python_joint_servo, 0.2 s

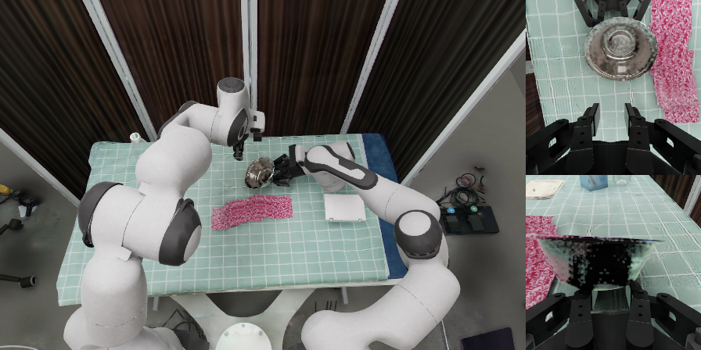R joints -46 79 59 -98 -7 139 -147, 633 -41 20, -6 84 -54, 100 7 0, 34. L joints -24 25 9 -102 -6 127 29, 626 64 179, 0 -2 -100, -100 -7 0, 30. Camera -17 -49 1189, 49 2 -87, 8 -100 2
right.servo_j([-0.808, 1.374, 1.034, -1.702, -0.115, 2.433, -2.560])
right.gripper.move(0.034)
left.servo_j([-0.417, 0.435, 0.154, -1.786, -0.107, 2.224, 0.498])
left.gripper.move(0.030)

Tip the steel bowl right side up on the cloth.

right.servo_j([-0.831, 1.368, 1.032, -1.698, -0.118, 2.404, -2.571])
left.servo_j([-0.400, 0.386, 0.160, -1.801, -0.111, 2.182, 0.503])
